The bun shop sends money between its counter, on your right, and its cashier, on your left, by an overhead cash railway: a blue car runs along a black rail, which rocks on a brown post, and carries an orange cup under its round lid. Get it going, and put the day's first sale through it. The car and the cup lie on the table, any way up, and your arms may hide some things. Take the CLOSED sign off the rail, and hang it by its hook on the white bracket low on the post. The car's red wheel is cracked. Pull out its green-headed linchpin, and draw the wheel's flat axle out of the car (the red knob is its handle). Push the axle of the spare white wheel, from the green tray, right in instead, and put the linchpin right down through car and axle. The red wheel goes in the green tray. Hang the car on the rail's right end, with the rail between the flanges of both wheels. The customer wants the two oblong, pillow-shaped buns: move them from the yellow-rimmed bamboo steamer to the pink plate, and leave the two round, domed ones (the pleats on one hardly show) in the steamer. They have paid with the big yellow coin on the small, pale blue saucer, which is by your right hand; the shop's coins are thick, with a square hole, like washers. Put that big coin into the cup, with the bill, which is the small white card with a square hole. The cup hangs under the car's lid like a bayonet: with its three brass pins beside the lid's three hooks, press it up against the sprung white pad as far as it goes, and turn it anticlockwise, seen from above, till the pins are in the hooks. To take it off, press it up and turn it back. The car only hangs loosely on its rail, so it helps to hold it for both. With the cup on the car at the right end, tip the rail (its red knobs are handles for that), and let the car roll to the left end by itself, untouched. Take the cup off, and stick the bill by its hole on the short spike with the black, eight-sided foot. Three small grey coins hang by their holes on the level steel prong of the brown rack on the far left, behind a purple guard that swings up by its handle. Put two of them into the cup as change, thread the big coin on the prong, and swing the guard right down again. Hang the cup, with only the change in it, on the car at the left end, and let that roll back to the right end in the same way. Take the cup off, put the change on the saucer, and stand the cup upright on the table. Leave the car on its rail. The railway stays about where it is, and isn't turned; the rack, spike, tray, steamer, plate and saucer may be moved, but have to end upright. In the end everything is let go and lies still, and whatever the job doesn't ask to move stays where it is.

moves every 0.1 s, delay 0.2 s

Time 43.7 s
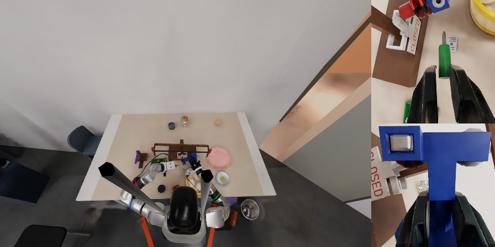C551 R509731361449500586525404515020e559743285 L481737345559571539523531408012e424707293

L492530507494490483490
L491530507493489484490
L491528507494489485490
L494517506496493490490
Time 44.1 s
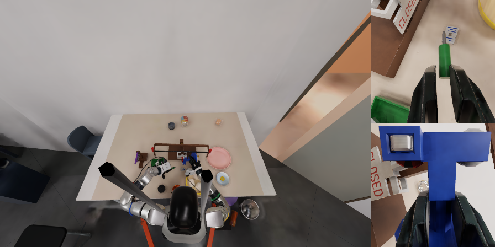C551 R509731361449500586525404515020e559743285 L477750347565564540541515410012e423714289

L495515504497495491490
L496515503497496492490
L496518501496495492490
L497513501497497494490
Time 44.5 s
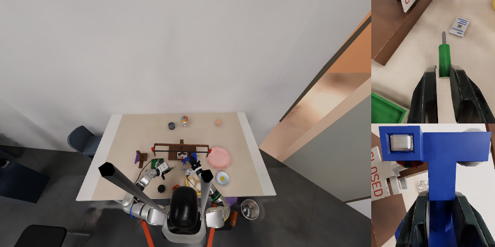C551 R509731361449500586525404515020e559743285 L475758349568559543551505414012e424720287

L499510500499499496490
L500509499
L501508498
L501507498
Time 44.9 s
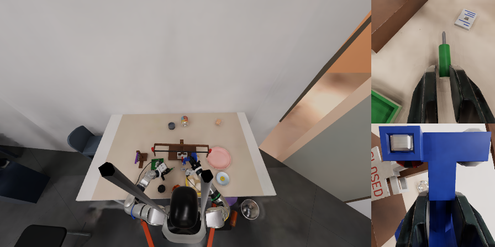C551 R509731361449500586525404515020e559743285 L474763349569557545554500416012e426724286

L502507498
L502507498
L501506498
L501503498500501500514
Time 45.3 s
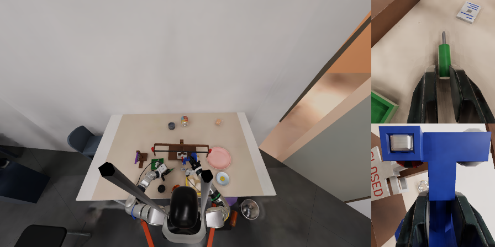C551 R509731361449500586525404515020e559743285 L474766349569557545554500416012e426726286

L501501498500501500513
L501501498499501500510
L502499498
L502499498
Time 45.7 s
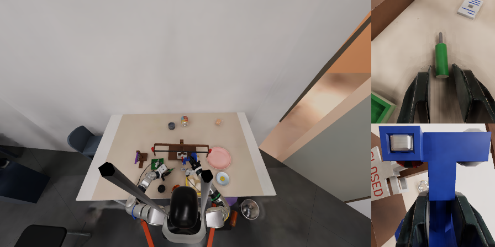C551 R509731361449500586525404515020e559743285 L473767349569557545554500416023e427726286

L502498499
L502498499
L501499499
hold
